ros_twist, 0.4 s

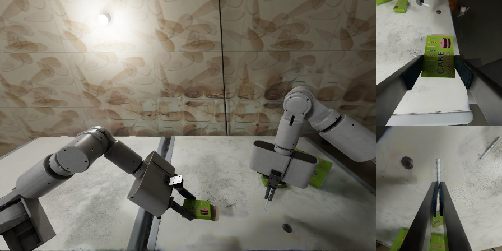R 431 -265 57, 0 0 -100, 57 82 0, 3. L 373 -2 81, -4 -70 -71, -100 5 1, 51. Base. Camera 50 1 504, 90 0 -44, 0 -100 -1

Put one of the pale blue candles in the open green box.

right_twist: {linear: {x: 0.000, y: -0.004, z: -0.001}, angular: {x: 0.00, y: 0.01, z: -1.71}}
right_gripper: {position: 0.000}
left_twist: {linear: {x: 0.000, y: 0.000, z: 0.000}, angular: {x: 0.00, y: 0.00, z: 0.00}}
left_gripper: {position: 0.049}
cmd_vel: {linear: {x: 0.000, y: 0.000}, angular: {z: 0.000}}
